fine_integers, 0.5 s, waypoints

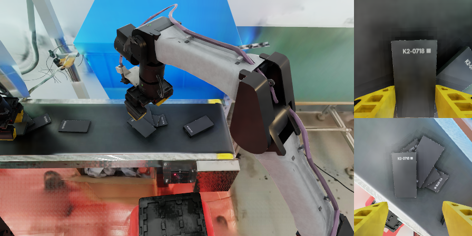R 361 48 104, 10 13 -99, 69 -72 -2, 64. L 357 458 25, 11 11 -99, 99 2 11, 43. Camera -53 -5 577, 62 -4 -78, -4 -100 3
36054,4823,10411,-28292,-11377,-2216,6428,35730,45817,2495,21887,22407,2396,4342

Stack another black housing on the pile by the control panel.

35779,6896,6219,-28483,-11816,-2206,6402,35711,45798,2505,21879,22401,2392,3364
